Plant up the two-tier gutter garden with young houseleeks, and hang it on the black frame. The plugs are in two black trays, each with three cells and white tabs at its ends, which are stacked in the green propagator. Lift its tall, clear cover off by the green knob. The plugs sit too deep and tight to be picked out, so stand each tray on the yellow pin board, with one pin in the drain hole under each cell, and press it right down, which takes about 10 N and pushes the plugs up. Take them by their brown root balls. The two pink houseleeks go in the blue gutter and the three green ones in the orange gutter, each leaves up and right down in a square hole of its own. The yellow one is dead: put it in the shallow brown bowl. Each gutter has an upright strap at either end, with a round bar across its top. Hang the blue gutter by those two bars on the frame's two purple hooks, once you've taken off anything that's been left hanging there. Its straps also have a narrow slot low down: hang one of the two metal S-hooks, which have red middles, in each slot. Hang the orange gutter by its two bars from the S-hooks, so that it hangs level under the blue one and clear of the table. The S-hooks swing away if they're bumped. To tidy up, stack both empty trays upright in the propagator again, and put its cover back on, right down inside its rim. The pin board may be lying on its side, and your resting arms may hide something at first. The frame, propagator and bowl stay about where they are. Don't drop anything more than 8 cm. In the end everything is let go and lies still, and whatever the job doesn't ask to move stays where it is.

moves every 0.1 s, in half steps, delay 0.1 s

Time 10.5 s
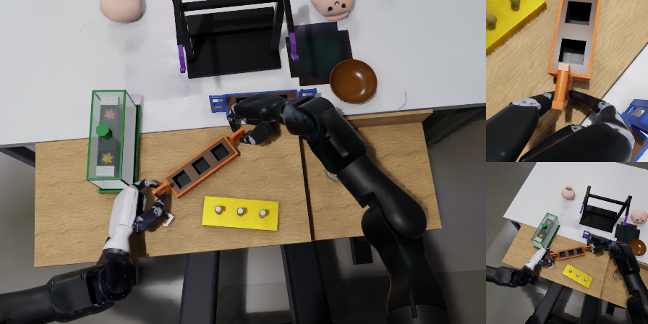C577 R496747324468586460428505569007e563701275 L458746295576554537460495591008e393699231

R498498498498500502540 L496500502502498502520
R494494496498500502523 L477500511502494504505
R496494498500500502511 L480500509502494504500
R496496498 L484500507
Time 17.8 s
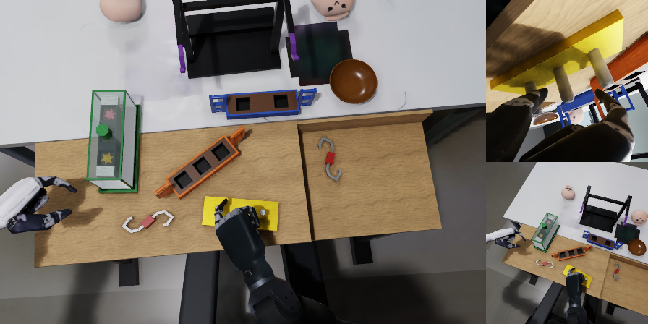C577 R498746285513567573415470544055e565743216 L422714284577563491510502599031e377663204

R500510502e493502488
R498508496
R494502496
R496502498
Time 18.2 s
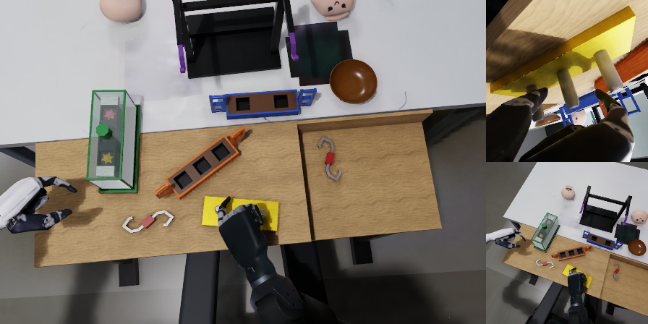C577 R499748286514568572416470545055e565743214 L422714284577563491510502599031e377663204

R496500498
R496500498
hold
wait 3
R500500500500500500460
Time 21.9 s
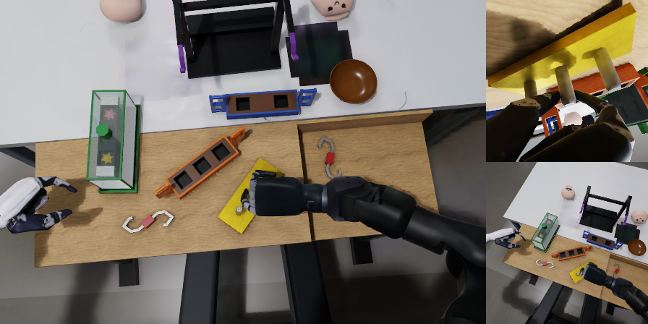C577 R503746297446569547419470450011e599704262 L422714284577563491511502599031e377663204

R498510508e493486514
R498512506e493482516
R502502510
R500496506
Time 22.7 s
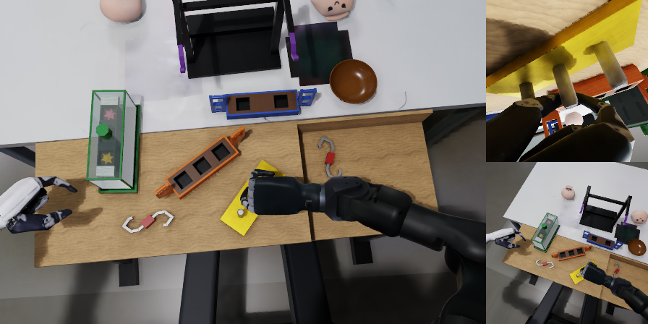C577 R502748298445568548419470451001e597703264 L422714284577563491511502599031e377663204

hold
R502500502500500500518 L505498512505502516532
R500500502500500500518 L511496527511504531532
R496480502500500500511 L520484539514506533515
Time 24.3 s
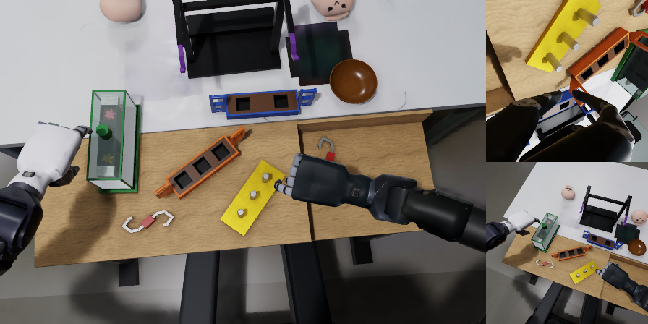C577 R520725297448578534415449485012e616685259 L427705307500599513528488595060e383670226

R560472499474518507500 L544566504493508520500
R574468500472522507500 L543538518501510528500
R578468502472522505500 L532498534511510531500
R578468500472522503500e544440460 L532486538512510533500e540526552
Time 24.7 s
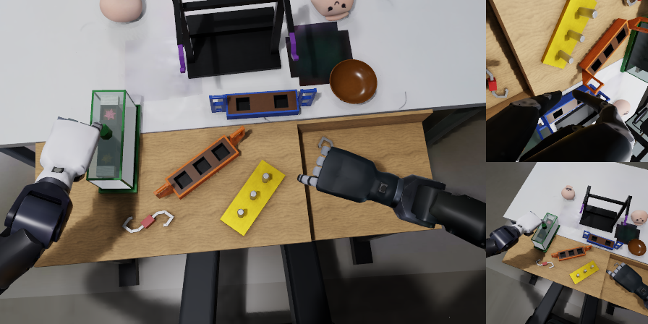C577 R530720297447581525418444505012e623679253 L430712310481597514532493595060e389685233

R578466500472522503500e540438458 L530488537512508533500e542532550
R578460502474522505500 L536502536509510530500
R576458502474522505500 L525528527505508520500
R576462500472522505500 L511540523503506512500e526548507
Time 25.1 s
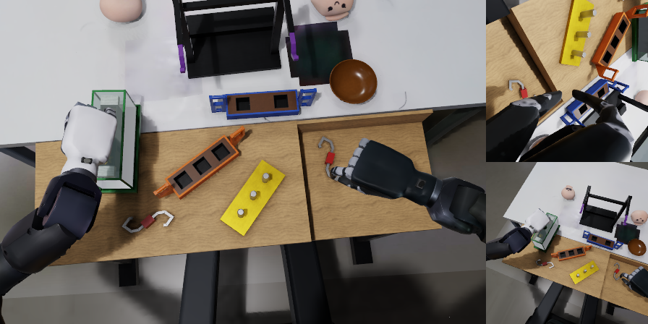C577 R542715296446582516422443527012e630670247 L433710316461589522537493593060e394688241

R576460502472522505500 L503532512502502506500e520550497
R578462502474524505500 L508532498
R552474504486516501500 L508520496
R548480502488512499500 L502506498
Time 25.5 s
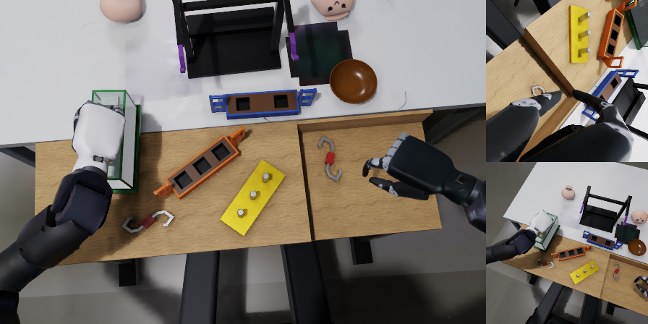C577 R554707295442581505431447550012e635661238 L434714319456586525539493592060e398694242

R544476500482512503500 Le510520498
R546474502484514503500 Le510524498
R532482504492510502500 L506510498
R526486501494508502500 L504508498
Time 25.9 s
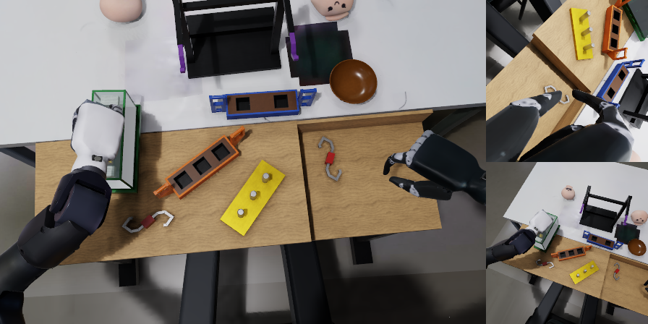C577 R563703295441581501437453562012e637656233 L434714319457586525539493592060e399697242

R524486501492506502500
R524486501492506502500
R520488503494506502500e507500484
R518490501494506500500e507504484 Le508516498
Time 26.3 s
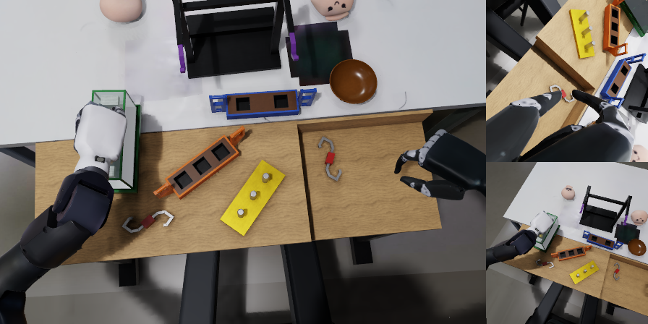C577 R567701295440580499440456567012e638654231 L435715319457587525539494592060e399698242

R518498497492506502500 Le508516498
R520504495490506502500 L504504500
R518496499492506502500 L500504500
R512494501
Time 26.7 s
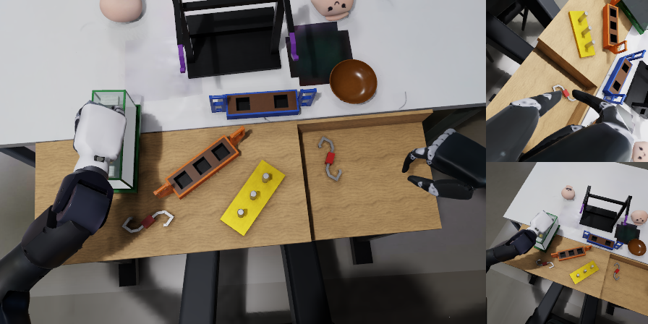C577 R570699295438579497443458571012e639654228 L435715319457587525539493592060e400699241

R506496500
R504498500
hold
hold
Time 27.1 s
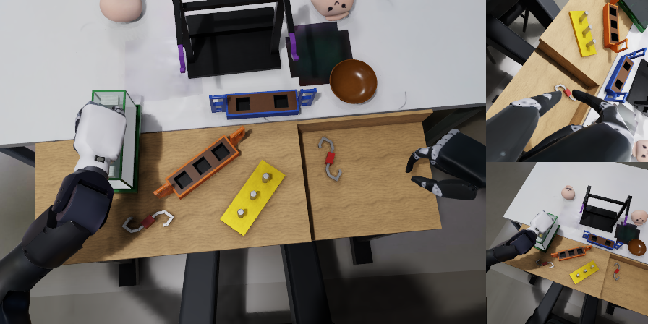C577 R571699295439579497444459572012e639653228 L435715319457587525539494592060e400699241

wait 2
L496512502
L494522502500502500500
L496522502
L496520502
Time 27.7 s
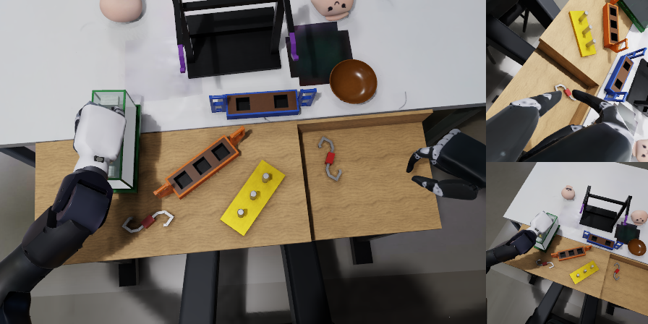C577 R571699295438579497444459572012e639653228 L434717320457587525540494592060e400700240

L496516502
L498516502
L498516502e508520492
L500518502e508522492
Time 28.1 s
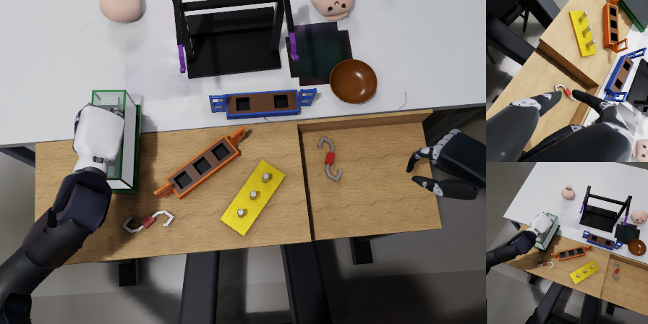C577 R571699295438579497444459572012e639653228 L433719320457587525539493592060e400702239

L502520500
L502514500
L502506500
hold
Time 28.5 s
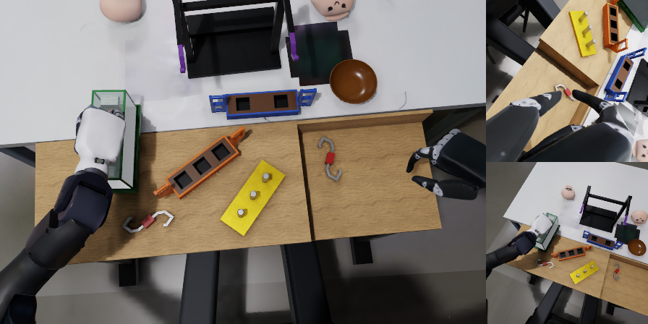C577 R571699295438579497444459572012e639653228 L432723320456587524539494592060e401705238

hold
hold
L502498502500500498460
L502498502500500498460
L500498502500500500461
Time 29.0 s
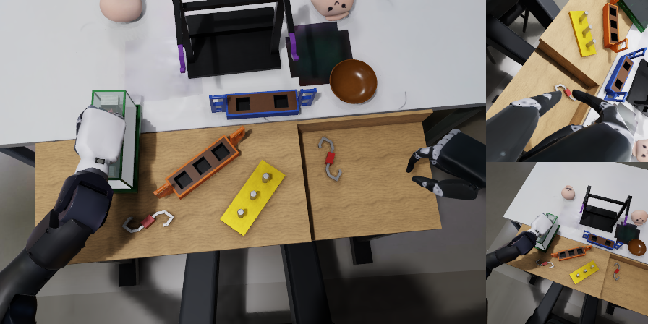C577 R571699295438579497444459572012e639653228 L432723320456587525540494592034e401705238

L500500500500500500479
L500500500500500500480
L500500500500500500480
L500500500500500500480
L500494502
L498490506
L498482506
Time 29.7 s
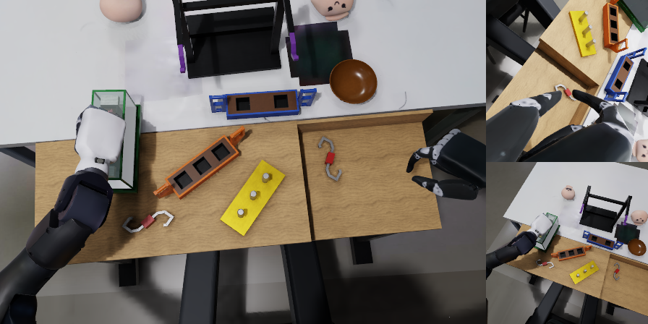C577 R571699295438579497444459572012e639653228 L432723320457587524540494592024e401704238

L496474506
L496456504
L496442504
L496420504
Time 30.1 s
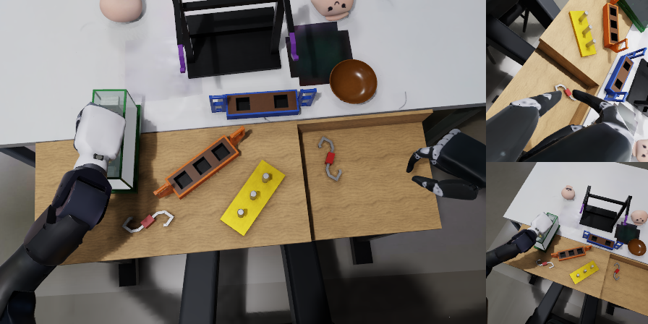C577 R571699295438579497444459572012e639653228 L433720320457588522540496592024e401702240

L496408504506500500490
L494400504508500502490
L494400504508500502490
L494400504508500502490
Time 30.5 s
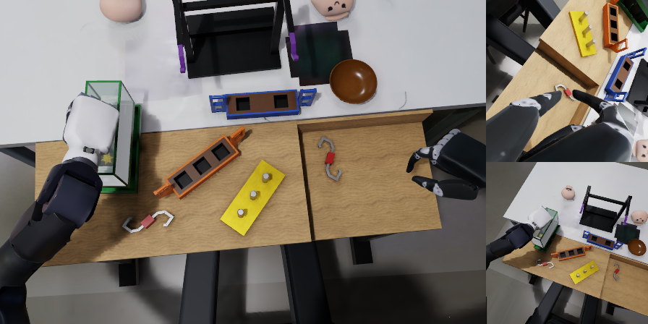C577 R571699295438579497444459572012e639653228 L433707320458588522540497591024e400695244

L494400504508498502490e483418519
L486418509506498502490e479420511
L473428515508496504490
L450448532510492502490
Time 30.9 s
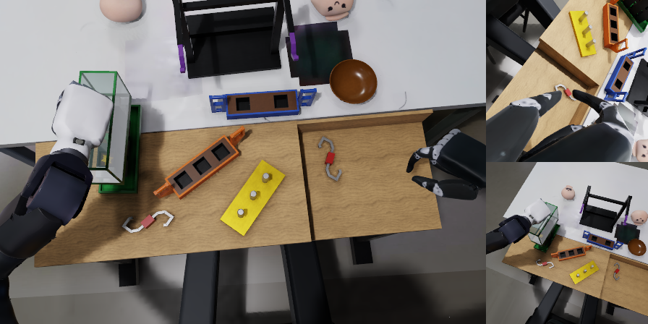C577 R571699295438579497444459572013e639653228 L433695320458588522541497591024e398684247

L440472541506494502490
L432486545502492500490e484462491
L434496547502490500490e488466495
L432494551504490502490
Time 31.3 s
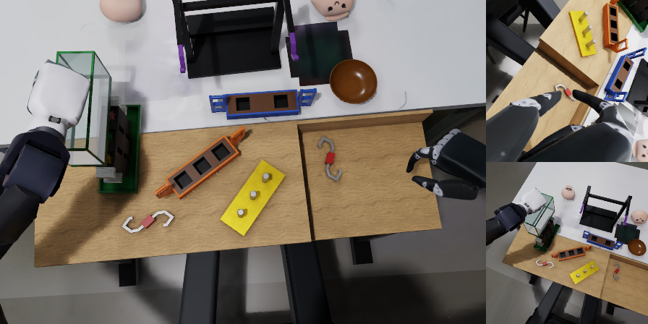C577 R571699295438579497444459572013e639653228 L425693327457588522539496592024e396679247

L435496555506492502490
L460498534504494500490
L477514531
L484530543504500500490
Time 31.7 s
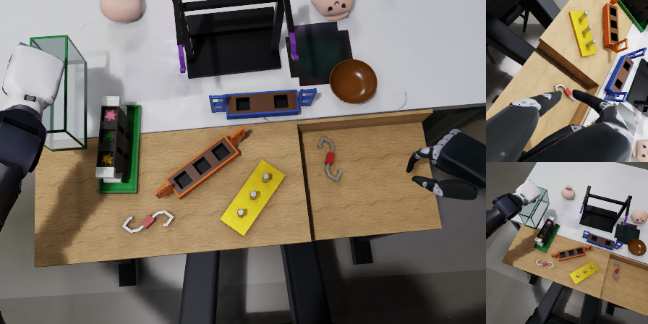C577 R571699295438579497444459572013e639653228 L413695336455587520534495594024e396678247

L476544551502496500490
L484532531
L492534532
L494540542
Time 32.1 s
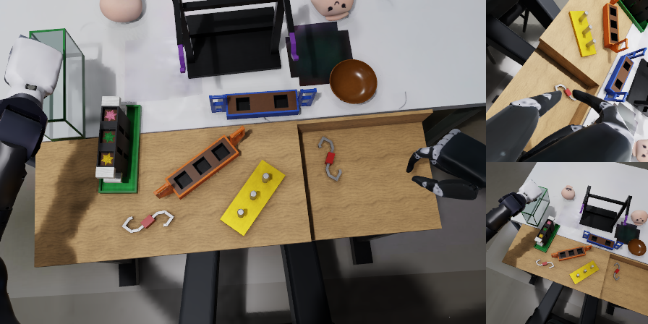C577 R571699295438579497444459572013e639653228 L409703343455587520532495594024e400680250

L490552548
L496534532
L503530526
L503528526
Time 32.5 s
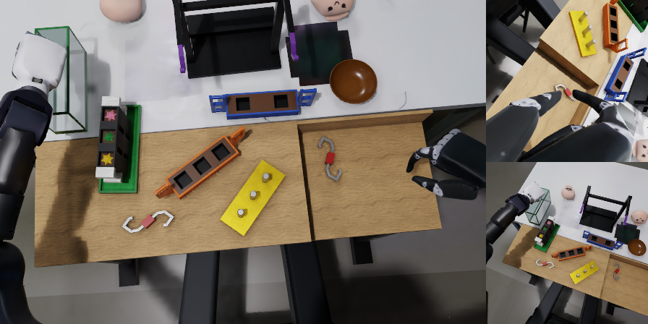C577 R571699295438579497444459572013e639653228 L406712349455587519532496595024e404683254

L499534524500498500490
L499530520
L503516514
L506508510
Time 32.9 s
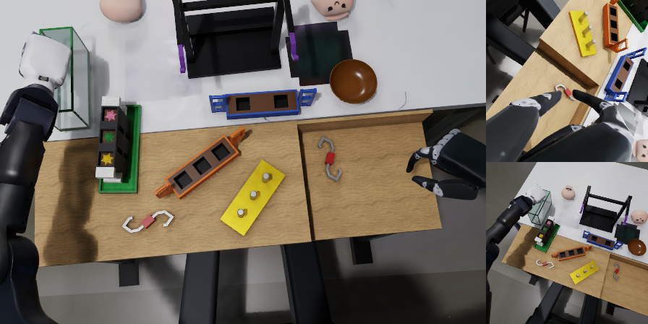C577 R571699295438579497444459572013e639653228 L405720353455587519531496595024e408685257

L504506506e500494502
L500510504e498494500
L498504504
L494498506
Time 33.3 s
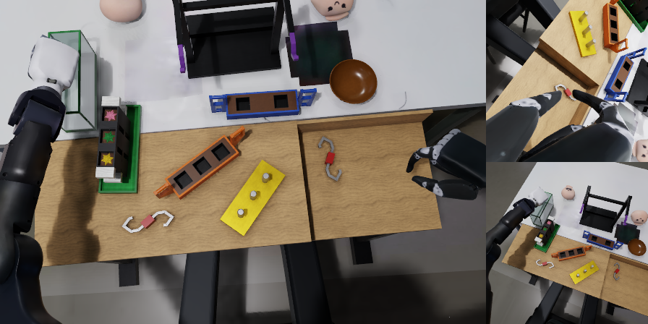C577 R571699295438579497444459572013e639653228 L407724354455587519533496594024e409686258

L496504504
L496506504
L498504502
hold
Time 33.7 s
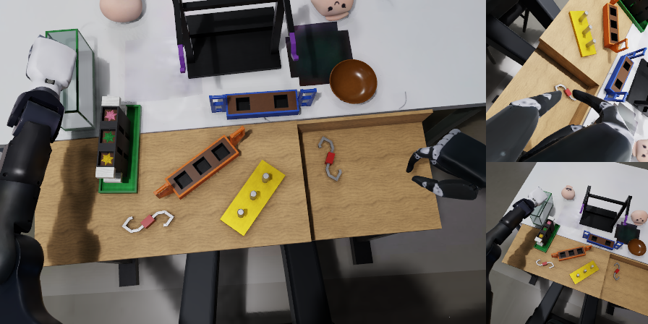C577 R571699295438579497444459572013e639653228 L406724354455587520532494595024e409686257

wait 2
L500500500502500502540
L500500500502500502540
L500500500500500500540
L500502500500500500524
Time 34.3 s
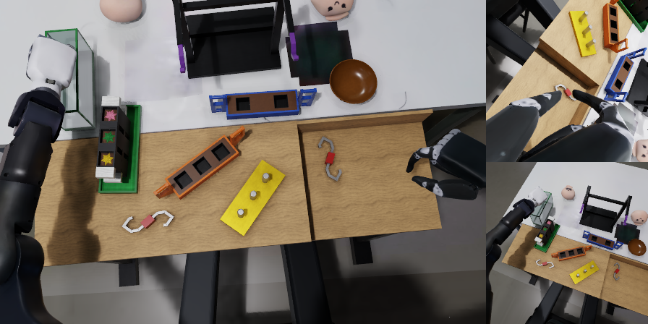C577 R571699295438579497444459572013e639653228 L406724355455587521532494595055e409686257

L500500500500500500514
L500500500500500500507
hold
hold
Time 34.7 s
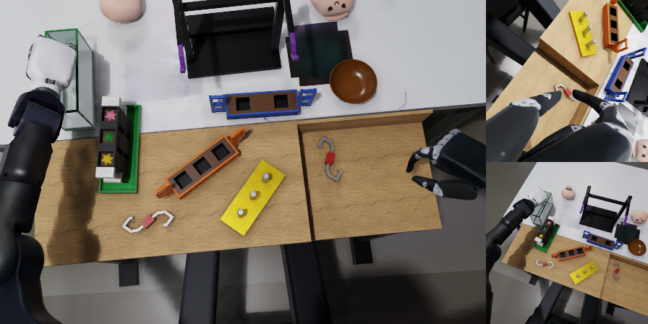C577 R571699295438579497444459572013e639653228 L406724355455587521532494595070e409686257

hold
L504478496
L508454492
L513450483502508500500
L509452474504516500500
L508476460504524502500
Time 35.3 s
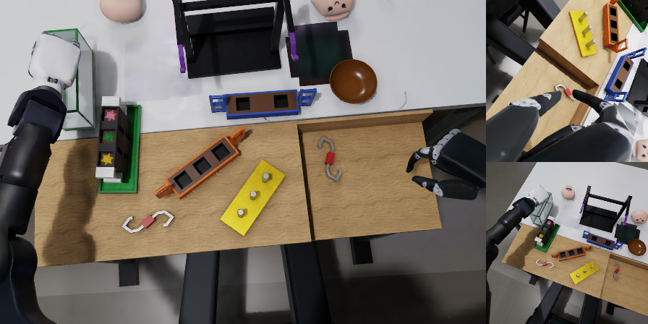C577 R571699295438579497444459572013e639653228 L411718353456587524537493593070e407685256

L506494450504530504500
L505506446504534502500
L503508446502534502500e448478447
L501506446502532502500e452470452
